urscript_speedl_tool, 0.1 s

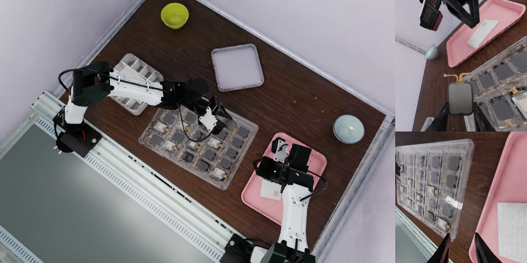R 212 1070 192, -38 84 38, 84 49 -25, 33. L 102 1056 346, 83 45 -33, -56 64 -53, 33. Camera 1175, 0 96 28, 100 0 0

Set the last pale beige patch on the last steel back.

speedl(in_tool([-0.034, 0.128, -0.019, -0.67, 0.03, -0.18]), a=5) # right
rq_move(167) # right
speedl(in_tool([-0.010, -0.020, 0.064, -0.22, -0.38, -0.55]), a=5) # left
rq_move(193) # left
